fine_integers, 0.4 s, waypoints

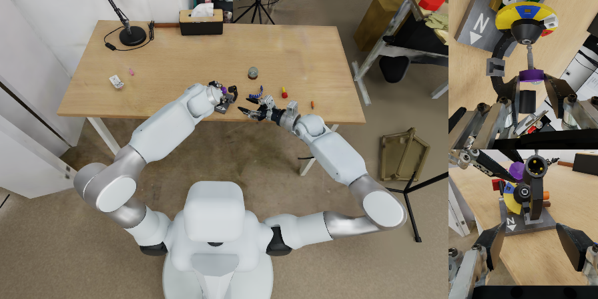R 524 -109 77, 57 78 -25, 80 -59 0, 59. L 560 -20 117, 72 -26 -64, 69 36 63, 27. Camera -131 -18 877, 48 -1 -88, 0 -100 1
52442,-10868,7664,-19014,-9555,-14635,5899,55985,-2020,11744,13858,18148,3247,2746

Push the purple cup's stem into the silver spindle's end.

52465,-10853,7681,-19027,-9576,-14623,5957,56584,-2943,10622,14234,17855,3896,1596
